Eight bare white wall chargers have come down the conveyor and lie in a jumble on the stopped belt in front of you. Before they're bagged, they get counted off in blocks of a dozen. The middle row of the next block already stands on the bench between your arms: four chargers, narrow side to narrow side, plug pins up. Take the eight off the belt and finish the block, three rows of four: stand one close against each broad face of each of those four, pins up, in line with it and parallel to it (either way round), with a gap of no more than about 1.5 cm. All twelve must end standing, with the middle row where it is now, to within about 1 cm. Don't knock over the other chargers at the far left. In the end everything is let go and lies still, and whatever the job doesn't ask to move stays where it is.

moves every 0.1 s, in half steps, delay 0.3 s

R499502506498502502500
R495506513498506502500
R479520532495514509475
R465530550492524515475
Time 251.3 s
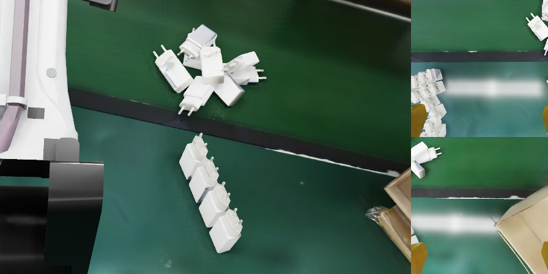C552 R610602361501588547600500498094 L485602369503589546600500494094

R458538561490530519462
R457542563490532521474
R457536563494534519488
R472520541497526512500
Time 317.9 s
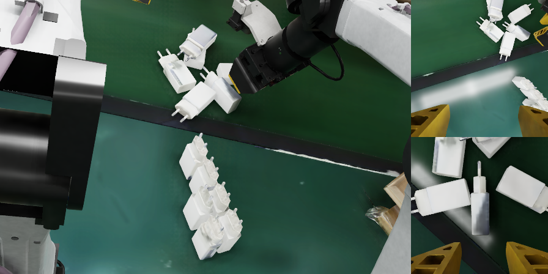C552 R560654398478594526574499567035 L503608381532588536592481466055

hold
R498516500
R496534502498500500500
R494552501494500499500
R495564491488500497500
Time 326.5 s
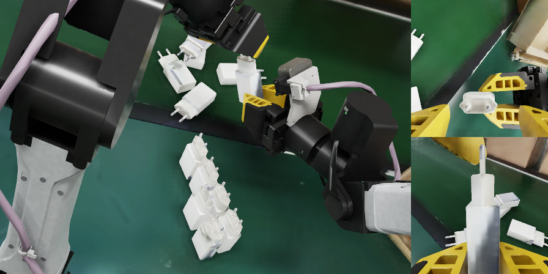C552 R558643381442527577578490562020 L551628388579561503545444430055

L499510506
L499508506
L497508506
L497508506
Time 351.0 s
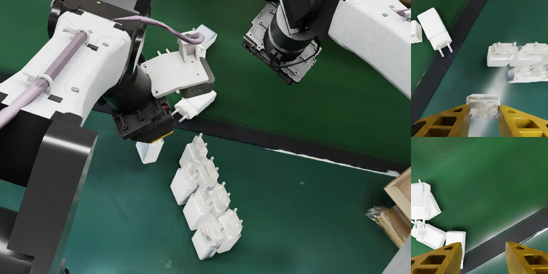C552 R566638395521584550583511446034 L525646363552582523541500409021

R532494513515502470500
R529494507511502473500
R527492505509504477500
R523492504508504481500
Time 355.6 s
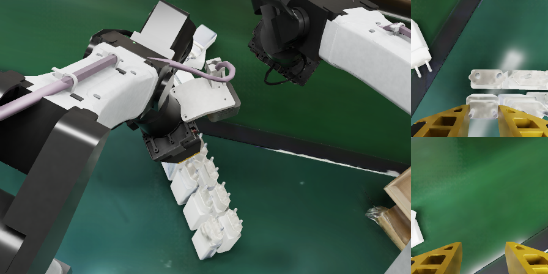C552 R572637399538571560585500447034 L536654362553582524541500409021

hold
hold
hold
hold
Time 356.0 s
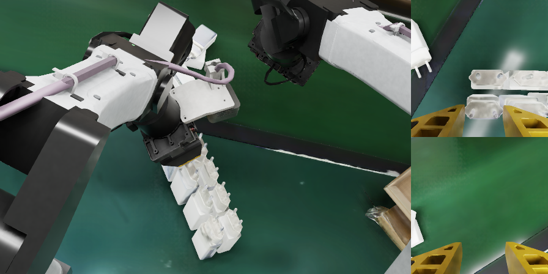C552 R572637399538571560585500447034 L536654362553581524541500409028

hold
L498484502502500500500
L497464506506502497500
L489438505508498497509
L485408510512496497509
L476388517514482496517
L466386520514470496512
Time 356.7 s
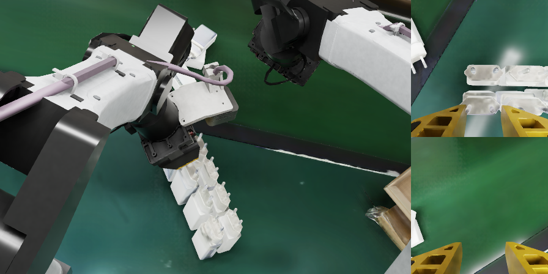C552 R572637399538571560585500447034 L535655360552583522541498409029

L448398522508460499506
L437408527506452499500
L451430528506462499500
R494500503 L447434526504462500500
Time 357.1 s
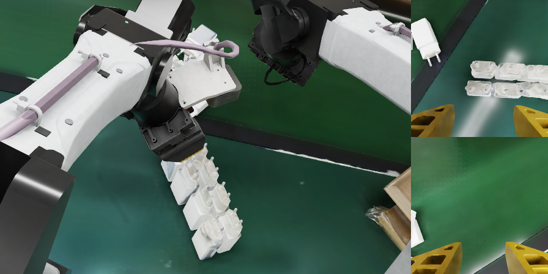C552 R572637399538571560585500447034 L532642359550582527549499413047

R489502507502502502500 L438432523502462502500
R487502509 L442432523504466502500
R463510514 L440428525506464501500
R443516516504502500500 L432426524504462502500
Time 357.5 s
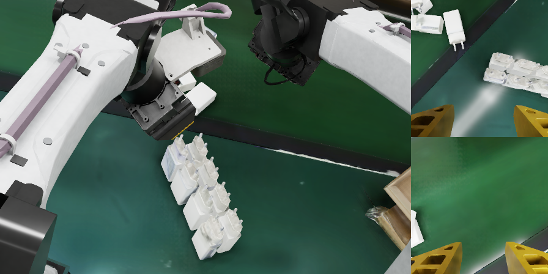C552 R572637399537571560585500447034 L523634361543584534565498424047

R445518512 L440434523504466502500
R445520510504506496500 L444438522504468502500
R439518513506508495500 L444444518502468502500
R430518518508508495500 L440442519500466504500
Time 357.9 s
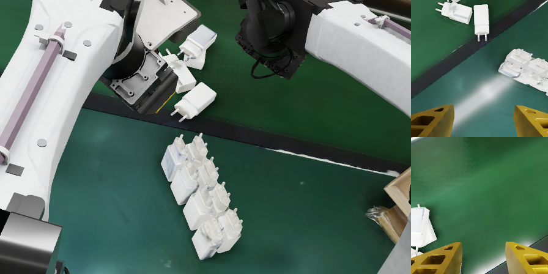C552 R565638401535570562586502449034 L514626363535585540578497438047

R425520514508508495500 L438440519500464504500
R425518516508508495500 L438442519500464504500
R428516518509508495500 L438446519500466504500
R428516518509508495500 L434442517500462504500
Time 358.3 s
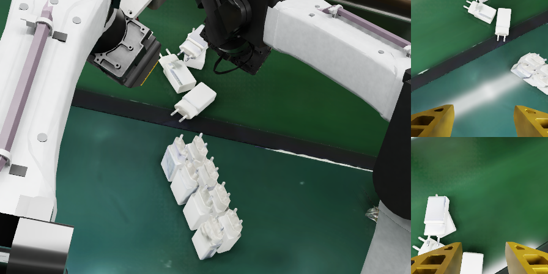C552 R553641403536569563586501449034 L506618365527586543587497451047

R432518518509506495500 L432440518500462504500
R445516514509506495500 L439446515500466504500
R467524514509506495500 L445450514500466504500
R486528516509506493500 L451456511500468504500
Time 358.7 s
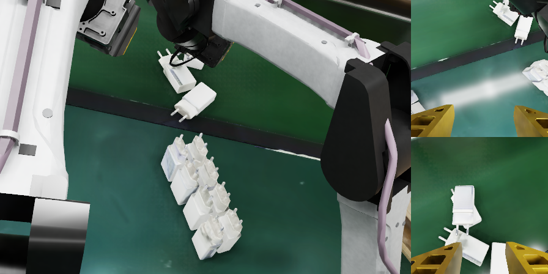C552 R540643406537567564586501449034 L497611367518587545594497467047

R494530517507506493500 L453458511502468504500
R495524513505506493500 L464468506502476504500
R499522510506504495500 L474476503502482504500
R503520512508504497500 L480480502502488504500
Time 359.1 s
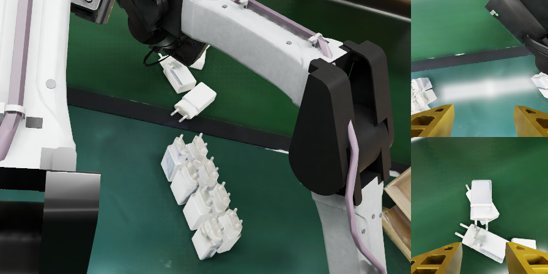C552 R533646408538565566586502449034 L490605369510588546598498482047

R507526509506504495500 L480482502502490504500
R516536502499504490500 L482482502502490504500
R520542500497504488500 L482482500502490504500
R518544498497504488500 L484482500502492502500
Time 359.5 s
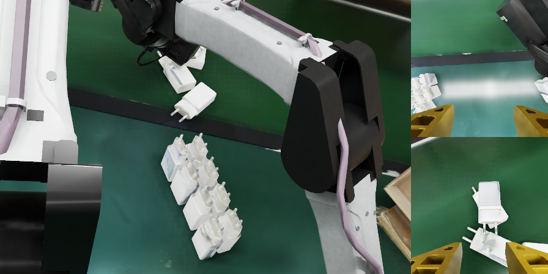C552 R531647411537563568586506449034 L487603370506588547599499489047

R518546498494502487500 L486484500502494502500
R520546498494502487500 L486484502502494502500
R520542498495502489500 L488486501502494502500
R520538496495504489500 L488484501502494504500
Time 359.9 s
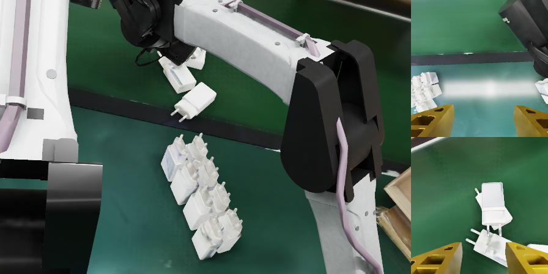C552 R531648412536562569586507449034 L487603370505588546600499491047

R522534496495504489500 L490488499
R520532498495504489500 L492494499
R520532496495504489500 L496498500
R520532496495504489500
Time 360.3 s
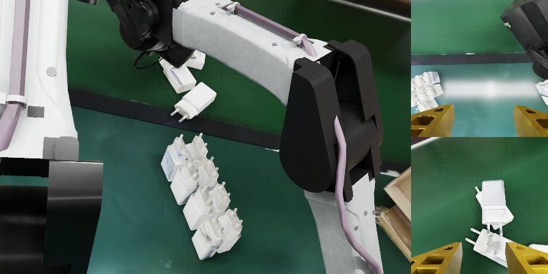C552 R531650412536562570586507449034 L486602370504588547600499493047

R520526496495504491500
R516518498497502492500
R512508499
R506502499
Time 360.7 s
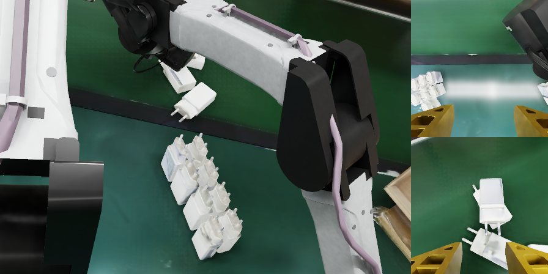C552 R532652412538562569586504449034 L485601370503588547600500494047

hold
R498496502
R496496500
R496496500
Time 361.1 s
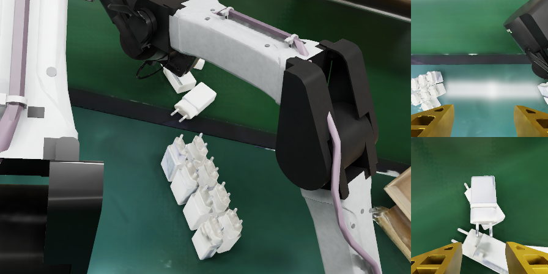C552 R534654411541562567585501448034 L485601370503588547600500494047

R498496500
R498496500
R498496500
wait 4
R503512506
R506526513
R514538517
R518546518
R517550512494502497500
R513550509492500497500
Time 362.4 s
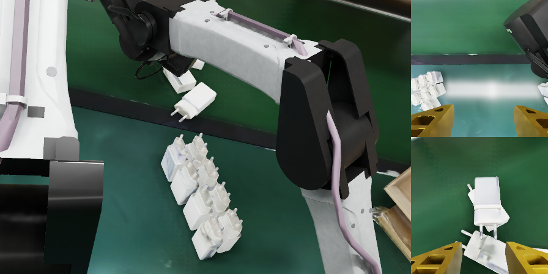C552 R533655413540560569585503448034 L485601370503588547600500494047

R507546507494500497500
R507540507494500499500
R507538505
R504532504
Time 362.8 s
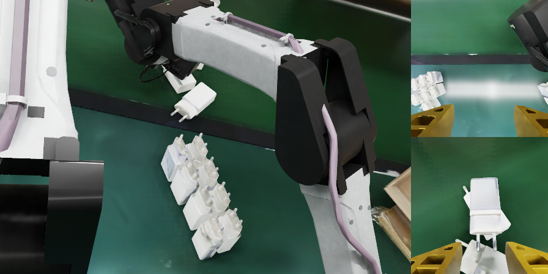C552 R536660415541560569585503447034 L485601370503588547600500494047

R504532504
R504534504
R504536504494498499500
R504534502494498499500
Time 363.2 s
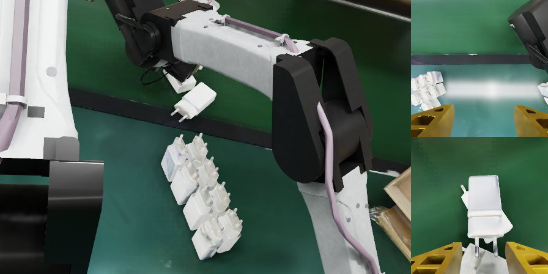C552 R537662416541560568585502447034 L485601370503588547600500494047

R504530500494498499500
R502526500494498499500
R502524500494500501500
R502522500
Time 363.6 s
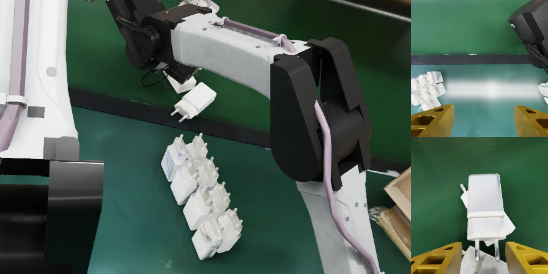C552 R537664417541560569585502447034 L485601370503588547600500494047

R500522500
R500516500
R498508500
hold
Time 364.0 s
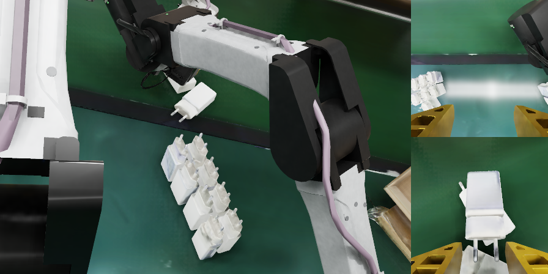C552 R537665417542560568585501447034 L485601370503588547600500494047

R498496502
R500496502
R498494502
R498494502
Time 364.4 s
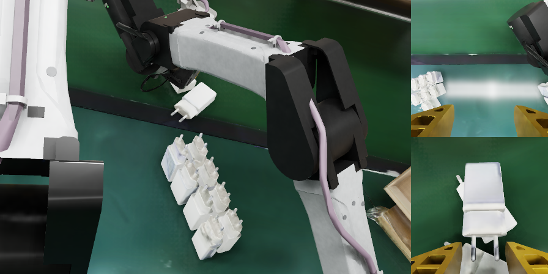C552 R537668417541562567585500447034 L485601370503588547600500494047

R498494502
R498494502
R498494502
R498496502
